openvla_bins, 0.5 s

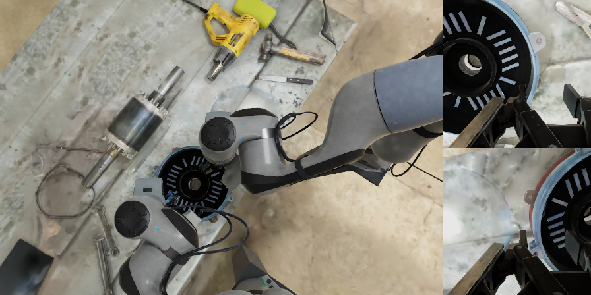R -5 27 959, 1 16 99, -69 71 -11, 49. L -175 190 940, -2 16 99, -68 73 -13, 48. Camera 1130, 0 -15 -99

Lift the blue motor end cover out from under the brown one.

128 129 130 127 128 127 140 128 128 128 128 128 129 140
